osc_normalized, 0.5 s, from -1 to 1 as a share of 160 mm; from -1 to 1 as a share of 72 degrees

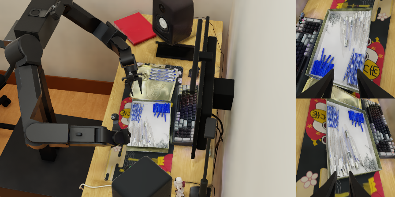R 456 -278 103, 29 70 -65, 91 0 40, 21. L 450 -38 136, 37 -55 -75, -92 -33 -22, 40. Camera 788 -1496 1726, -13 66 -74, 98 19 0

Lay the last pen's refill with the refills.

done
